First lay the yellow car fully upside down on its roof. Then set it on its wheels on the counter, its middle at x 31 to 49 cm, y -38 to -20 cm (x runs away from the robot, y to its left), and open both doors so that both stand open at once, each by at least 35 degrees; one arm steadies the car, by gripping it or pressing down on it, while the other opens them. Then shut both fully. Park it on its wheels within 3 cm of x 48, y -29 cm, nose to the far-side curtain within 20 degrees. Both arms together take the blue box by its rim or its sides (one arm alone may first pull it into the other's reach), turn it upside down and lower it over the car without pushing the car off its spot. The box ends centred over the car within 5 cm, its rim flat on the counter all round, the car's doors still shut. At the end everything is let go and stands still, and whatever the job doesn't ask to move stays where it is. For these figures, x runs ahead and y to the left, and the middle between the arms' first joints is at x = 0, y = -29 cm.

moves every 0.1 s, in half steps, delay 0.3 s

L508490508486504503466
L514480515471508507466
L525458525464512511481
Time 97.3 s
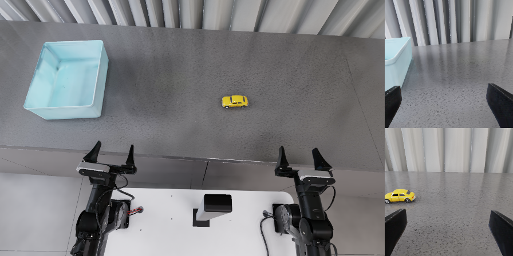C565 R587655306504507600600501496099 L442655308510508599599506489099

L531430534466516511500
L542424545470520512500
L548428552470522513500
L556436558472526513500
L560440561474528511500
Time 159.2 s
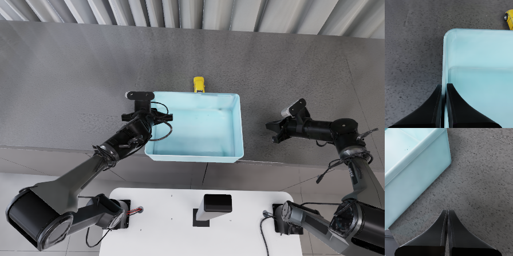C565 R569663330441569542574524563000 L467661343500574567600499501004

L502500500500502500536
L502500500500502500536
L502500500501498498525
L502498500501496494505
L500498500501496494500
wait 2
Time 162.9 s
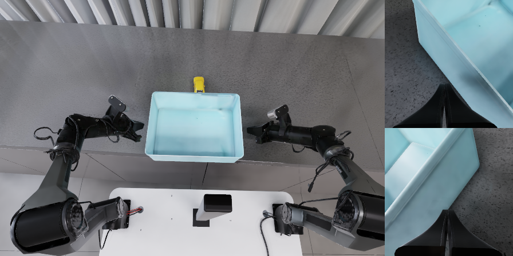C565 R553668328428558538568548556000 L458664330558572538574473438000

R487502497497498505500 L532496494487498462500
R487502497497498505500 L532494494488498462500
R484502496497498505500 L532496494486496460500
R484500496497498505500 L533494494486496460500
R484500496497498505500 L533492494486496460500
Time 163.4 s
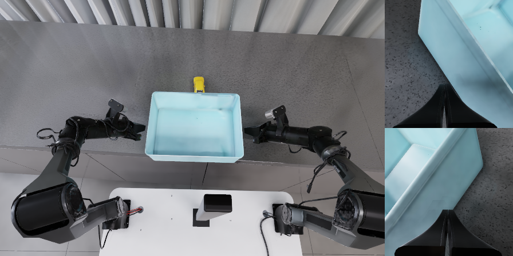C565 R551669329427557537567550554000 L458669330565568534572459445000

R488500495 L533486494491498465500
R491498496 L531480492494500468500
R493498496 L531474492497502472500
R493498496 L531474492497502472500
R493498496 L531474492498502474500
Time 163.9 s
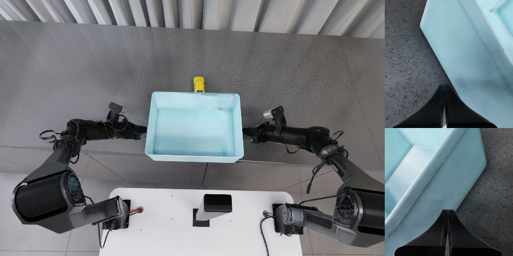C565 R549669328426557537567553553000 L458672331569565533571450450000

R493498496 L531474492498502474500
R495498497 L527474493498502476500
R495498497 L522478497500502482500
R495498497 L514486497499502488500
R498498499 L508492498501500494500
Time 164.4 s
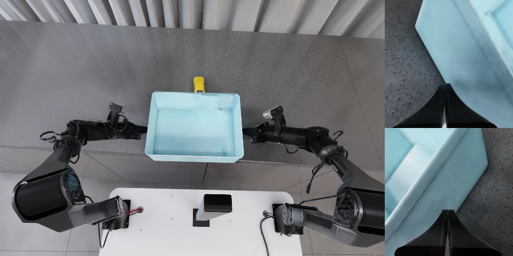C565 R549669328426556536566553553000 L461671330573560532567445451000

L504496499
hold
hold
hold
hold
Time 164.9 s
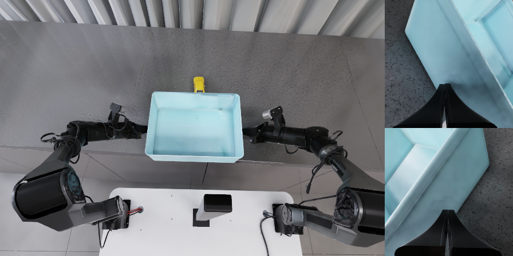C565 R549669328426556536566553554000 L462669330576557532564441451000

hold
R487498499 L517500504502504500500
R474500496504502499500 L535498508502508501500
R468500494499502504500 L539500501499506496500
R471500491496504509500 L536502495496502493500
R469496483493500514500 L540500486493502487500
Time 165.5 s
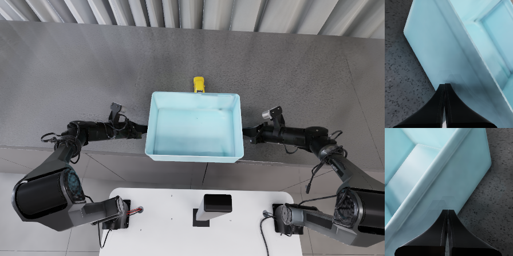C565 R547669327425556535565554554000 L465669330577556530563441449000

R461494475490496519500 L553500473489506482500
R455488468491490521500 L565494461489512480500
R449482461491484523500 L576488450490518478500
R454468462498476519500 L578474448497524480500
R456456462504468516500 L577462446502530483500
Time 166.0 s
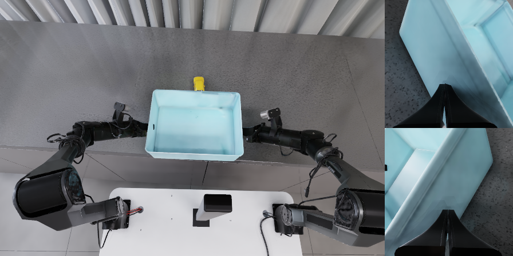C565 R546670329426553541567558545000 L466670332576554537565439455000

R454438464503470520500 L576444448502528481500
R453420466500472525500 L571426456499524478500
R450404471490480533500 L568410467488514470500
R448392474481488540500 L568398475481508464500
R448382480474494546500 L565392480477504458500
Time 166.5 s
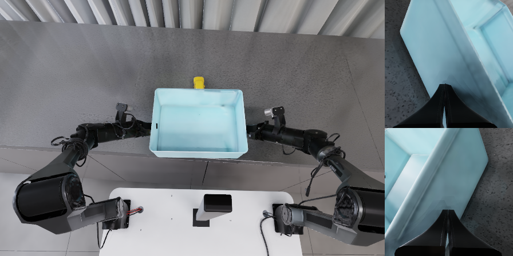C565 R549668332427552544568560542000 L469667332576552539565437457000

R446380482473498548500 L564388484474502455500
R444384481473496548500 L563388487474502453500
R441388479475496547500 L563390489474502453500
R441394479473496548500 L562396485473504455500
R441396479473496548500 L562400483473506455500
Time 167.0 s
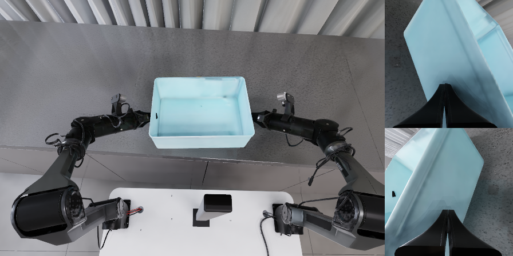C565 R551654338424544548559577522000 L470653337577544546558422478000

R440406474472494546500 L562412476471508458500
R441414469472492544500 L561422471469510458500
R441430463458496547500 L561436464456508455500
R440440459445498553500 L562446460444504450500
R440448455437500555500 L562454458435500446500
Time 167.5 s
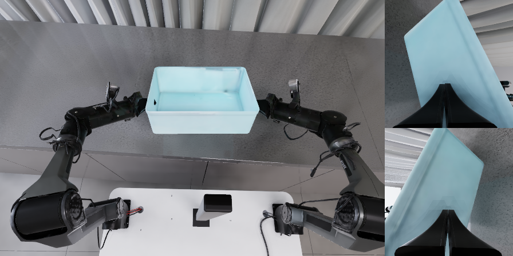C565 R551643343423537552540591495000 L470642343577537552540408506000

R441450453435502555500 L560456458431500445500
R441450455433502556500 L560456458431500445500
R441452455433502556500 L560458458431500447500
R441454455435502555500 L558458459431498447500
R441454455435500553500 L558458461431498447500
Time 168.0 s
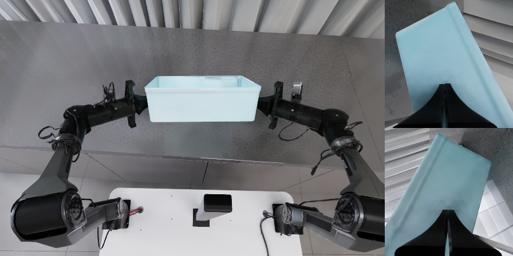C565 R551642343423535553504586449000 L471641343578535551505415552000

R441454455435500553500 L556458461429498447500
R441454455433502556500 L556458461429498447500
R441456453433502554500 L556458461429498447500
R439458453433500554500 L556460459429498447500
R439458453433500554500 L558462459429498447500
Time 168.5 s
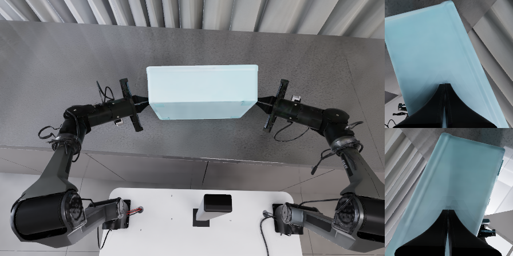C565 R551641343423535554465547419000 L471641343578535552467454582000

R439458451433500554500 L558462459427498448500
R439458451433500554500 L556462461427498448500
R439458451433500554500 L556462461427498446500
R439462470444496547500 L557466480439502453500
R437468489455490542500 L558470500451506459500
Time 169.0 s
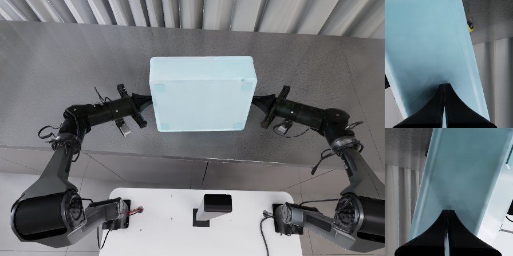C565 R551641343423535554439488421000 L471641343578535551442511581000

R437480513463488536500 L558482525460508463500
R435494530465488535500 L559492539462508464500
R436484516477486530500 L560488524474510469500
R434484518480488530500 L564490525476510469500
R432486525481488531500 L565490531476510469500
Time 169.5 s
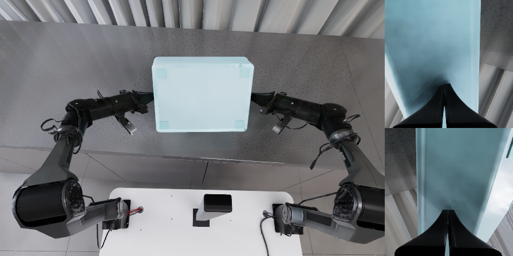C565 R551643350422535552437450441000 L471643350579535550439550561000

R431484521482486529500 L567486529478510470500
R430490524480486528500 L567490531476512471500
R430492525478486526500 L568492533474512471500
R429488522480484526500 L567490531475512473500
R429494522489482513500 L569494530486516487500
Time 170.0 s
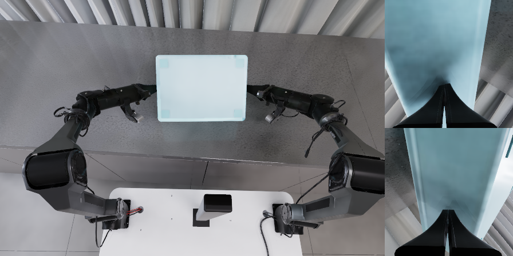C565 R551651363423535553440433456000 L471651362579535551441567545000

R428498524500478500500 L570498532498520499500
R428484508508476498500 L569484514504522501500
R430484499510472491500 L567486506508526506500
R432486498513468486500 L567486504509528510500
R436486499516466480500 L563488505513530518500
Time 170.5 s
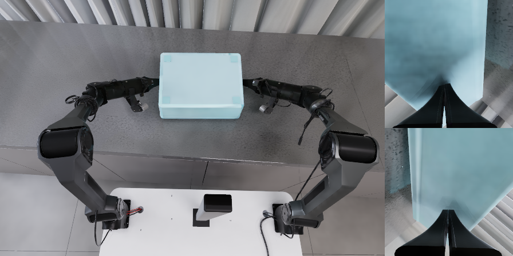C565 R551661376424539552440427467000 L471661376577540549441573534000

R441494496514468474500 L558490502514530523500
R450502488515466469500 L550500496513530528500
R457508484515466468500 L541508492513530530500
R468510485512474472500 L532508494510522524500
R477506489509482479500 L520504497509514518500
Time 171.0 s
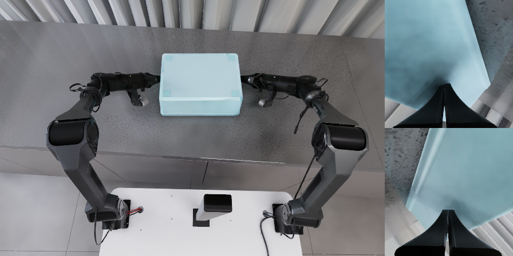C565 R551664382425547547434440455000 L471664381576548545435561545000

R489492499510488483500 L510492506510508516500
R501482506514492482500 L499482513513506518500
R512468505516494482500 L487470514514504517500
R519458503517496484500 L480460511514502515500
R524450504517498486500 L476454510515498511500
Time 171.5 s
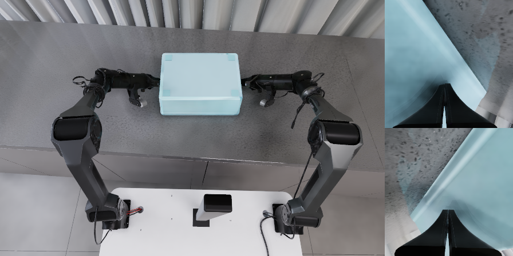C565 R551670382428556541431449448000 L471670382573557539432551553000

R527448508518500487500 L472452511515496509500
R530444511520504489500 L470450513515494509500
R530442511520504489500 L472448513517494510500
R529440509520504489500 L474444513517494510500
R529438509520504489500 L474442513516494508500
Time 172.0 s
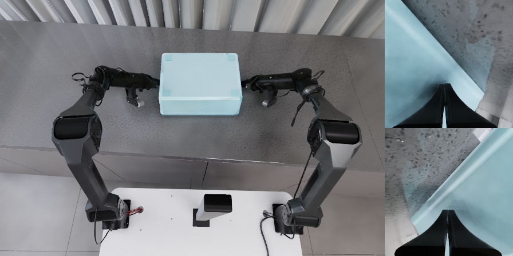C565 R553671381429560538431454444000 L468671381571560537432547556000

R527438510520504489500 L477444514516494508500
R521440511518504491500 L481446515516494506500
R515442513518504491500 L485448514516494506500
R513444511519506493500 L489448513514494505500
R513446511517506494500 L489450513514494505500
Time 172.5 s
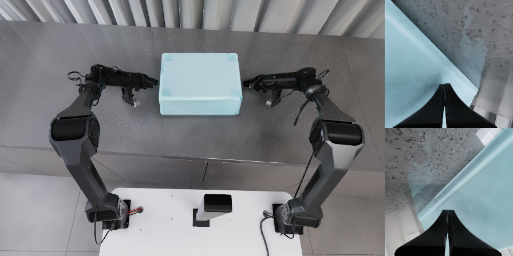C565 R556670381430561538431456443000 L465670381570562537431544557000

R513446511517506494500 L489450513514492505500
R511456512515506494500 L489450515514492505500
R511474510509506496500 L489460515511492503500
R508488508505504497500 L493476512509494502500
R505496505 L494492508504496501500
